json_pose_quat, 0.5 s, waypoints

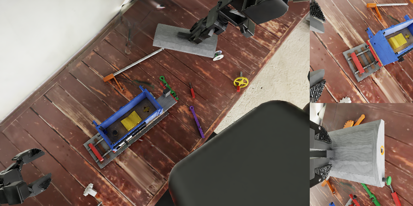R 384 -418 233, 44 24 -87, -47 88 0, 14. L 456 311 207, 2 -53 -85, -79 51 -34, 69. Camera 180 48 953, 18 -20 -96, -75 -66 0
{"right": {"position": [0.384, -0.418, 0.233], "rotation": [0.250, -0.235, 0.937, 0.064], "gripper": 0.014}, "left": {"position": [0.456, 0.311, 0.207], "rotation": [0.115, 0.425, -0.862, 0.253], "gripper": 0.069}}

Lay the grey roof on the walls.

{"right": {"position": [0.374, -0.216, 0.235], "rotation": [0.234, -0.451, 0.853, 0.120], "gripper": 0.000}, "left": {"gripper": 0.070}}
